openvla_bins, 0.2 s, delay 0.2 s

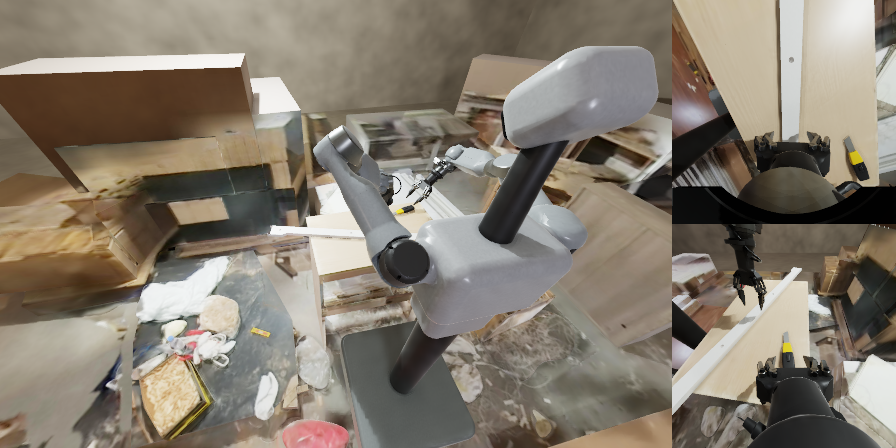R 407 -130 1315, -63 71 33, -37 -64 68, 68. L 238 31 1173, 20 73 66, 6 -68 73, 82. Camera 867, 1 -73 -68

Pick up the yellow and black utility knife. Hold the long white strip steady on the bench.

124 132 130 126 128 133 193 128 130 130 128 128 128 232
